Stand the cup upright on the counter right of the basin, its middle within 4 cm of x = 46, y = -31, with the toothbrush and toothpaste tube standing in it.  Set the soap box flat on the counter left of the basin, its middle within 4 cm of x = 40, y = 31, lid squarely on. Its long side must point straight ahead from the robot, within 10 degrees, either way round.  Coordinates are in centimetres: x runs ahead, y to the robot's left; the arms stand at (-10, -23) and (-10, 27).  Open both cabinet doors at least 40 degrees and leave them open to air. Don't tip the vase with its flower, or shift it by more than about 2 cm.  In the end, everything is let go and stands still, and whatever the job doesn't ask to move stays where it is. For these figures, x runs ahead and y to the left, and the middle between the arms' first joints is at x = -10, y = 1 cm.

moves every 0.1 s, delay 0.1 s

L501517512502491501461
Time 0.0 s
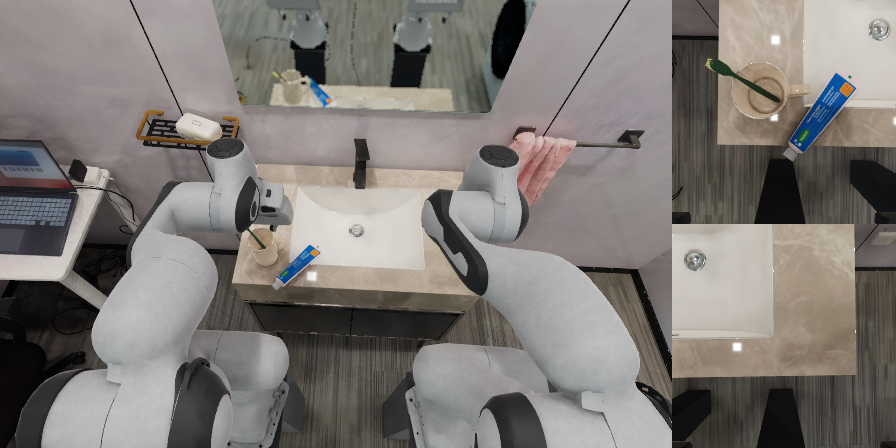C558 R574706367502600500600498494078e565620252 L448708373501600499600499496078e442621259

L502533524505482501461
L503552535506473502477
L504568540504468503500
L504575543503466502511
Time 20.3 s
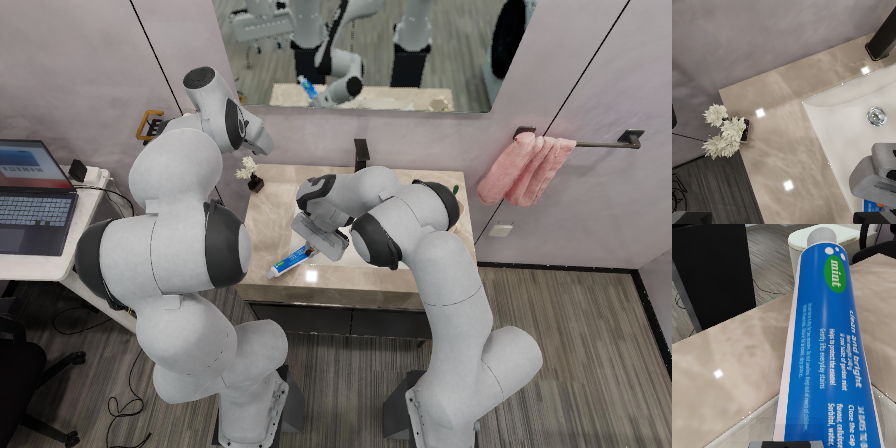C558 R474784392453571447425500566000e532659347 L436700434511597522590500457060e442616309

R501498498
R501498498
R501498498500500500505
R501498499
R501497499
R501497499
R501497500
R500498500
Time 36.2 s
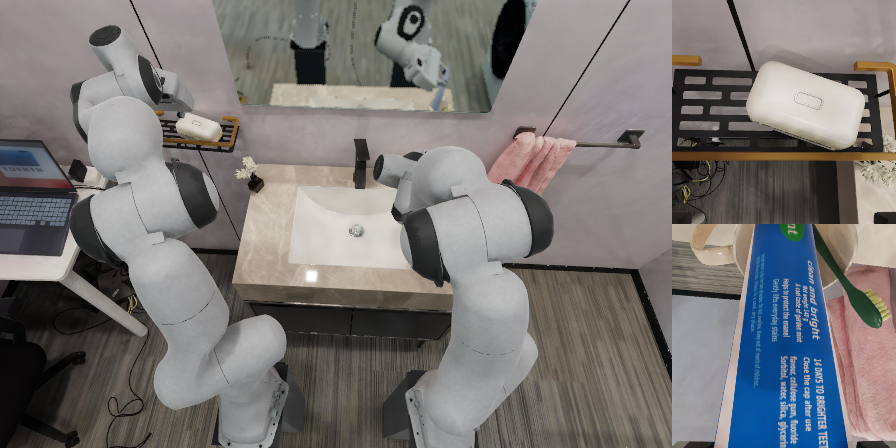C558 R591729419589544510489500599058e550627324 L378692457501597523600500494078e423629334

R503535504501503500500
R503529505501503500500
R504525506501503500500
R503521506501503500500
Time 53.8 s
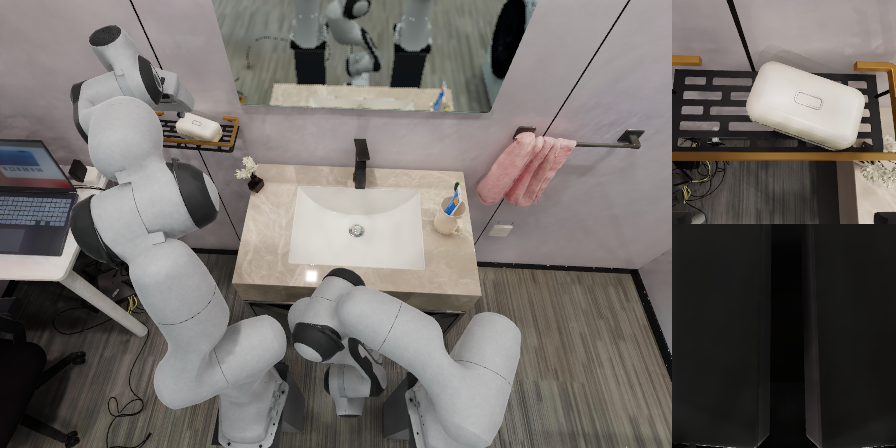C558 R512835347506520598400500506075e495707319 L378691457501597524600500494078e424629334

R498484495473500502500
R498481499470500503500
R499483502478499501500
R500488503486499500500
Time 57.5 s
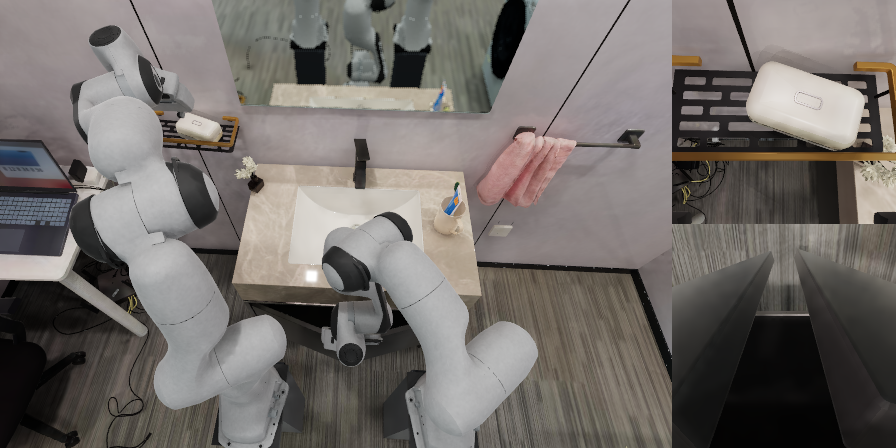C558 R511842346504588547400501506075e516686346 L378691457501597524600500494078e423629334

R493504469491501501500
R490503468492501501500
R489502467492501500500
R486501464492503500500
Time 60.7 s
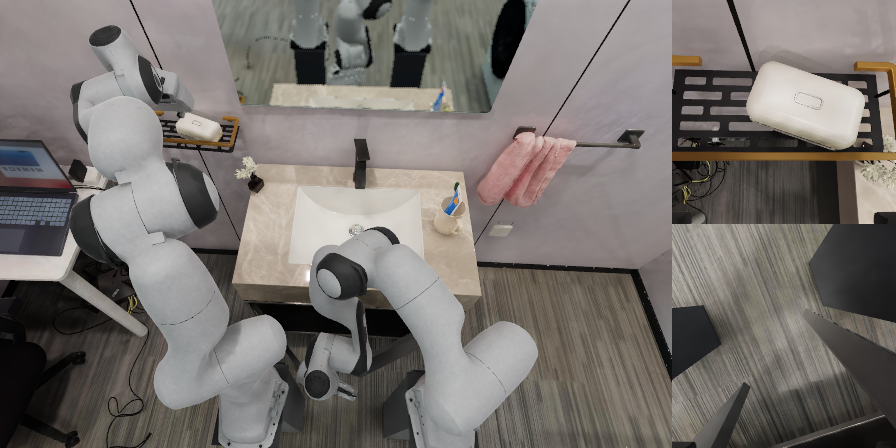C558 R492844304509598518408501540075e511693343 L378691457501597524600500494078e423629334

R502500503
R502500503
R502500503
R501500502
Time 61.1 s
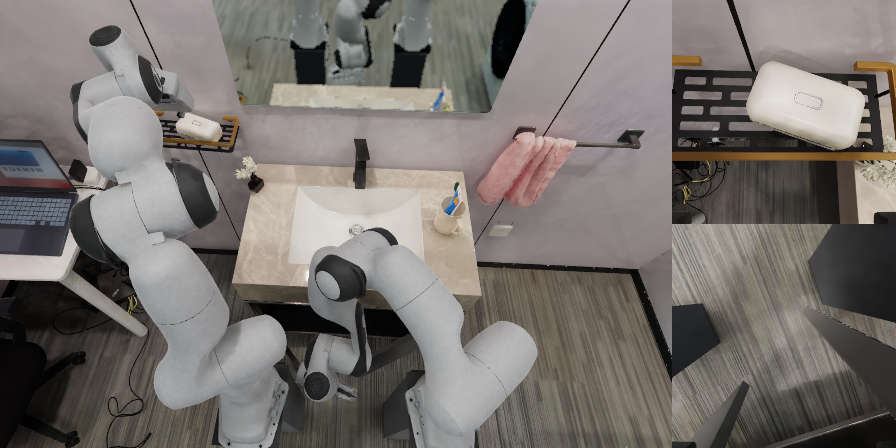C558 R492844304509598519408501540075e511693342 L378691457501597524600500494078e423629334

hold
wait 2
R504499515500496500500
R509499529501491500500
R512498541502487500500
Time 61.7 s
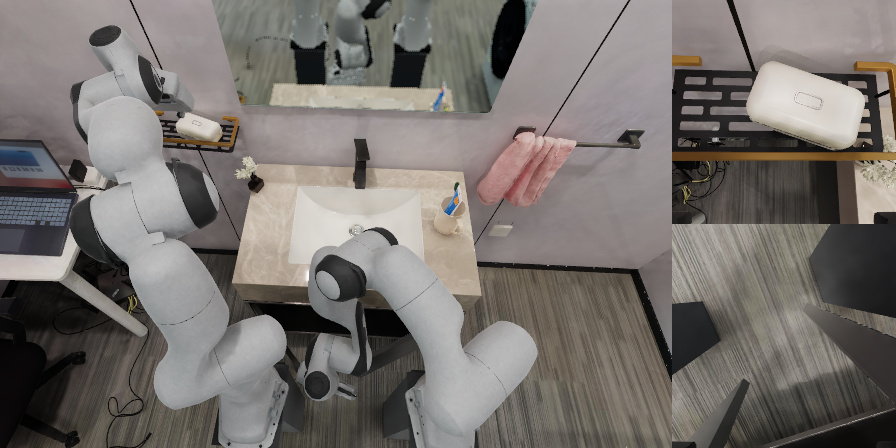C558 R493844306510598519408501539075e511693342 L378691457501597524600500494078e423629334

R513496547502484500500
R513494549501483501500
R512493550501483501500
R509492537500486501500
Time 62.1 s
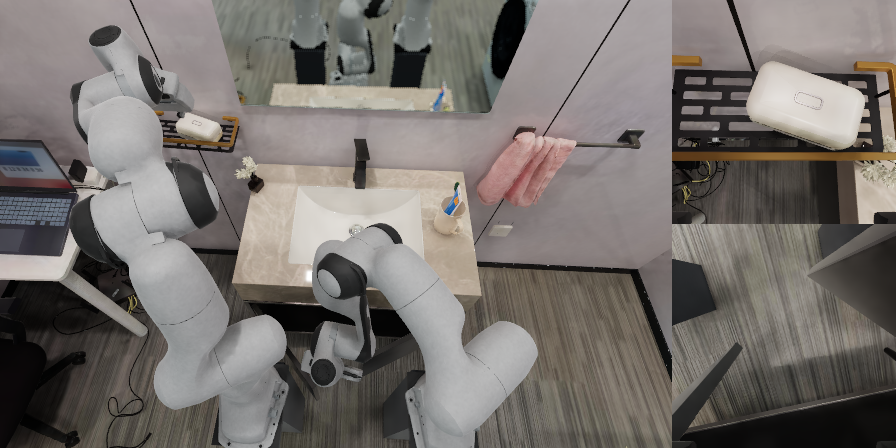C558 R496845319509596525404502528075e512692344 L378691457501597524600500494078e423629334

R514493534499485501500
R519493533498484502500
R520494530498484502500
R531494522496485501500
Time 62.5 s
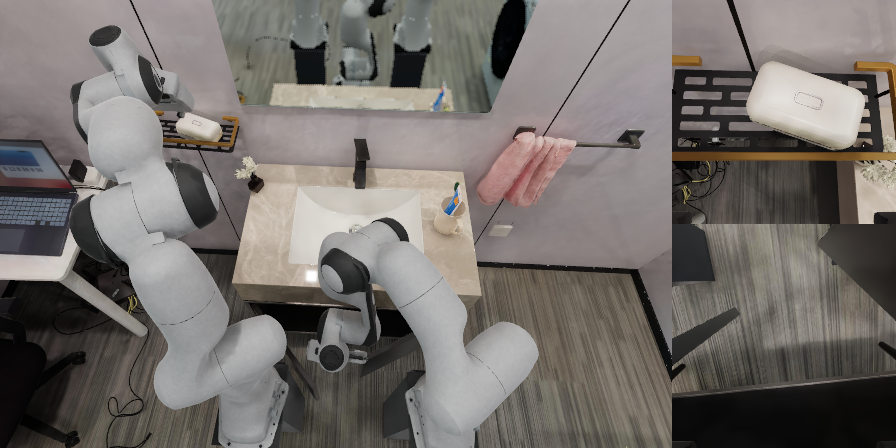C558 R500845330506596527401501516075e515690346 L378691457501597524600500494078e423629334

R538494513494486501500
R532494504494489501500
R530493492493489501500
R527492481491489501500
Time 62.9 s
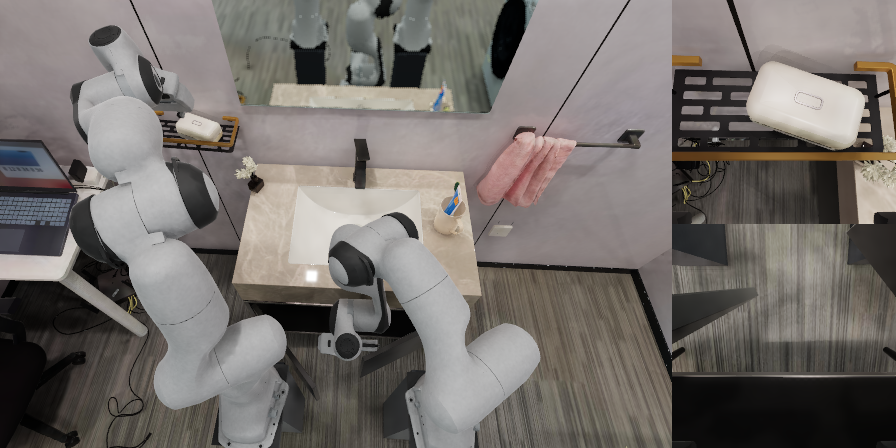C558 R509846336503597525400502505075e520689350 L378691457501597524600500494078e423629334

R522493471490488501500
R519493466490488501500
R517494463490488501500e517501510
R515495462490488501500e518504511
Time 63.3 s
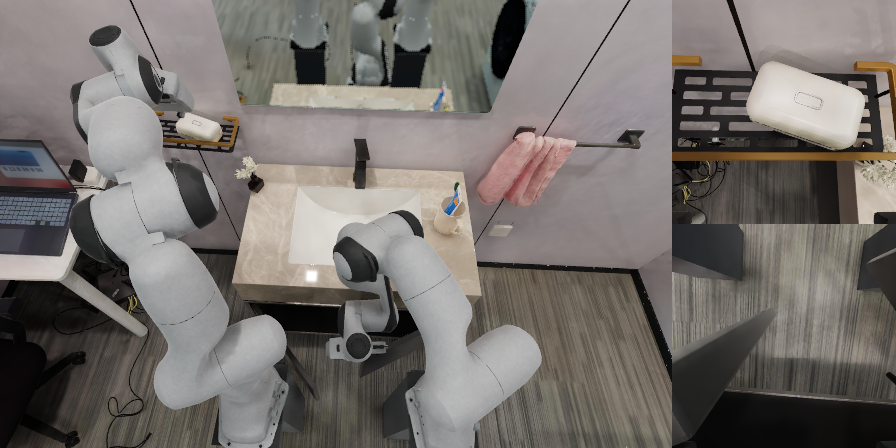C558 R515845330501598519400502496075e522690351 L378691457501597524600500494078e423629334

R514496460489488501500
R514497460488489501500
R514498459487488501500
R514498458487488501500e519512511
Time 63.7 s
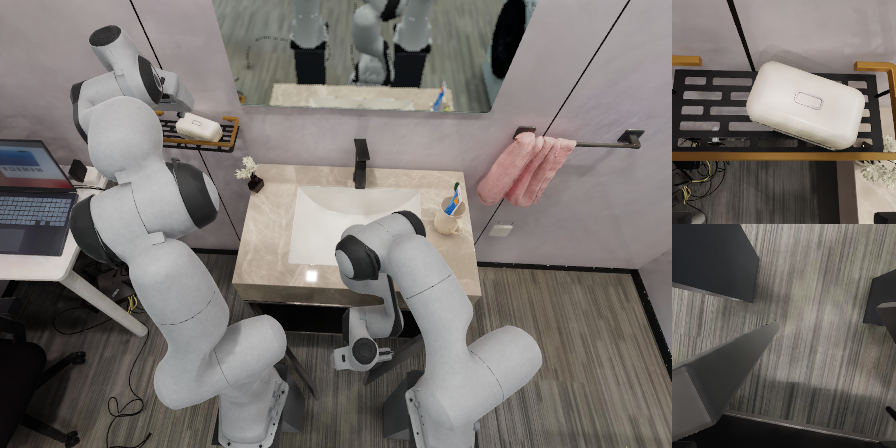C558 R519844320502599511401503486075e524691352 L378691457501597524600500494078e423629334

R515498457487487500500e520513511
R515498456486487500500
R515497455485487500500
R514497456485487500500
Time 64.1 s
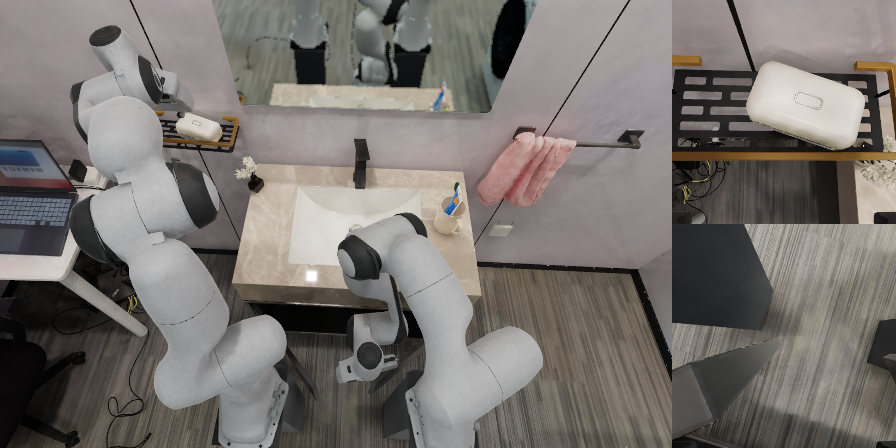C558 R524845310504600500403504475075e525694353 L378691457501597524600500494078e423629334

R509497467489490501500e514512507
R506497478493493502500e514508507
R498482495495496502500
R492467507496497502500
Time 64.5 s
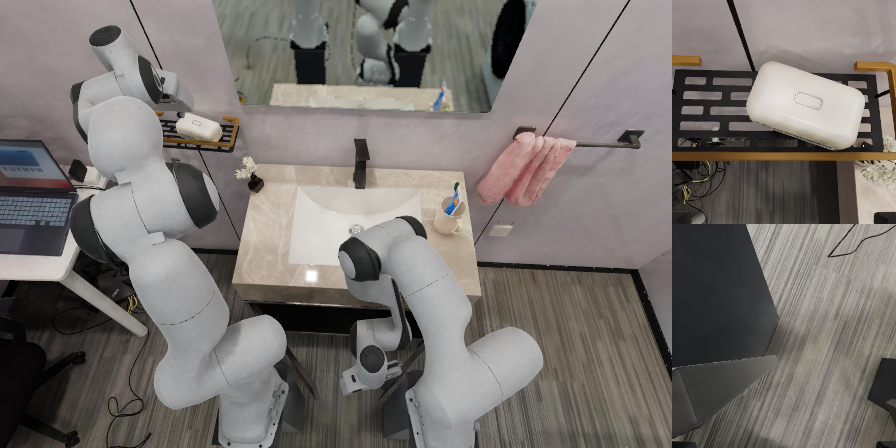C558 R527845302506600492406503467075e525696354 L378691457501597524600500494078e423629334

R486449516499500503500
R483435522502503502500e518431501
R482424522506508502500e522417497
R484417518508512502500
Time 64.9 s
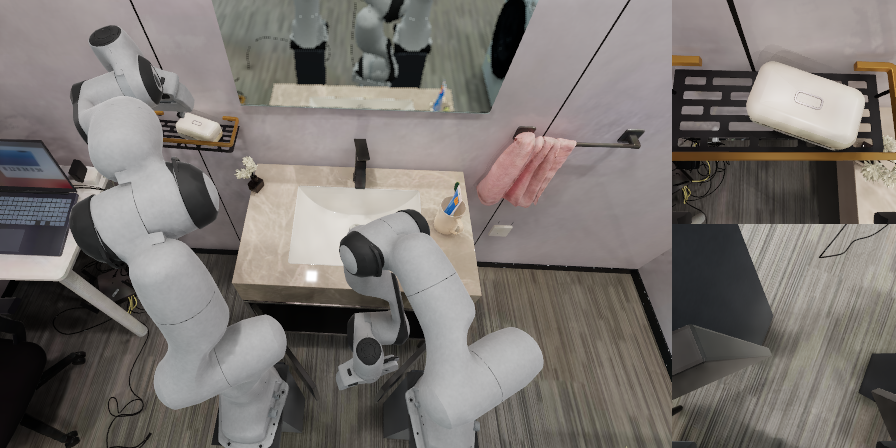C558 R522837306504600492405502470075e526688353 L378691457501597524600500494078e423629334

R488415516510515502500
R490416516513516501500
R491416515514517501500
R491417515515518501500
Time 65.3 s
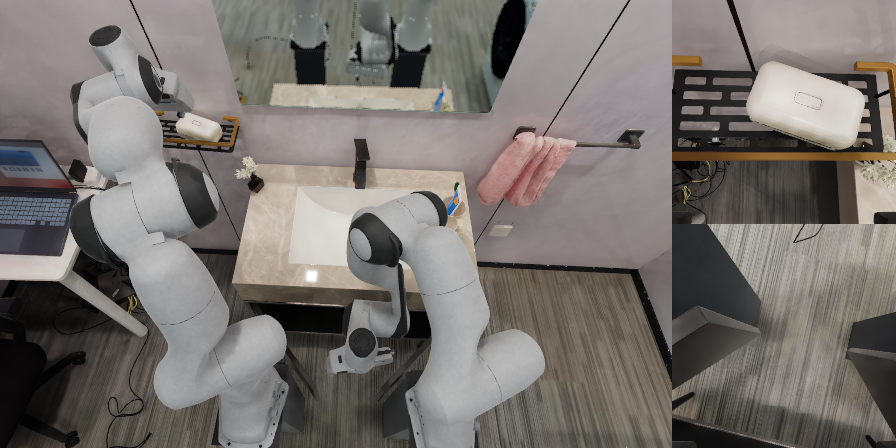C558 R515817311502600500401502485075e531666350 L378691457501597524600500494078e423629334

R491419514515517501500
R493421514515517501500
R499441509511511500500
R504461503507506500500
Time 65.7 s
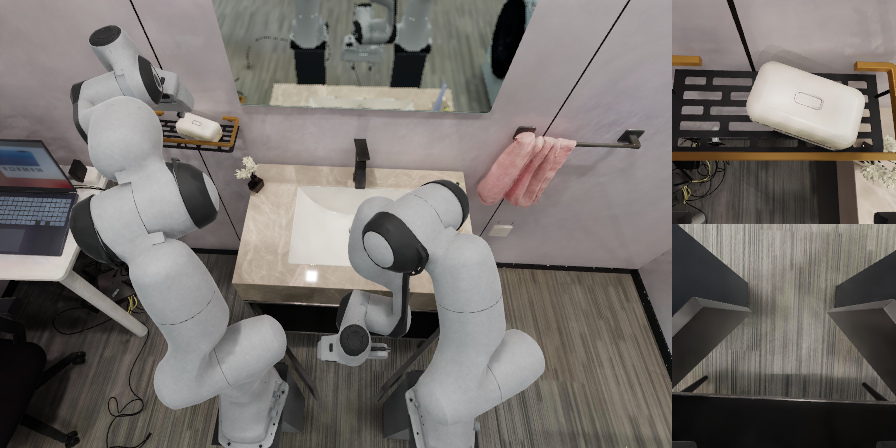C558 R509797317502599512400501503075e535645338 L378691457501597524600500494078e423629334

R508478497504502500500
R508490494
R507495493
R506496493
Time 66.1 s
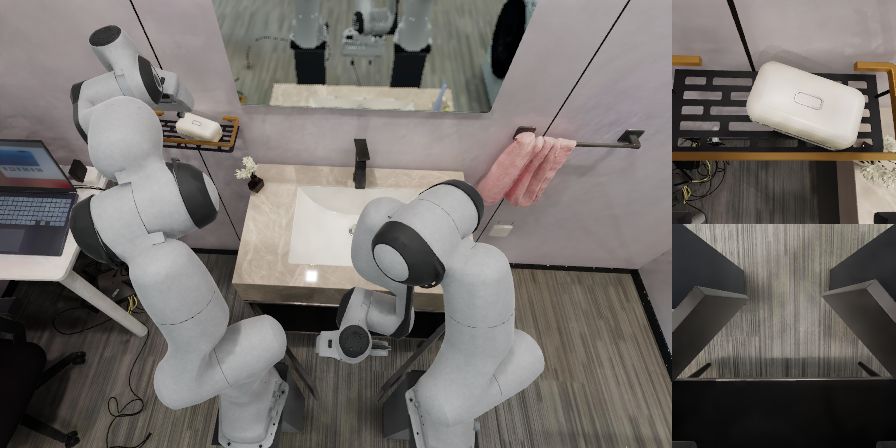C558 R509790318501599517400500506075e537636330 L378691457501597524600500494078e423629334

R505496495
R503496497
R501496499
R500496501
